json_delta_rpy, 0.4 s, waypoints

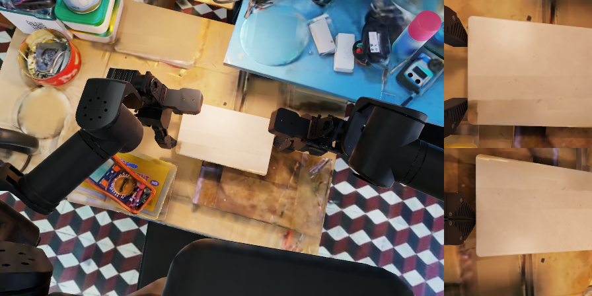R 344 -78 76, 3 34 -94, 100 -7 0, 0. L 343 191 67, -2 -17 -98, -100 3 1, 73. Camera 153 40 921, 18 3 -98, 16 -99 0

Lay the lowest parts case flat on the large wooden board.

{"right": {"position": {"x": -13.4, "y": -9.8, "z": 6.6}, "rotation": {"roll": 1.8, "pitch": 0.0, "yaw": 0.7}}, "left": {"position": {"x": -11.9, "y": -32.8, "z": 3.0}, "rotation": {"roll": -1.3, "pitch": -0.4, "yaw": -0.9}, "grip": 0.67}}
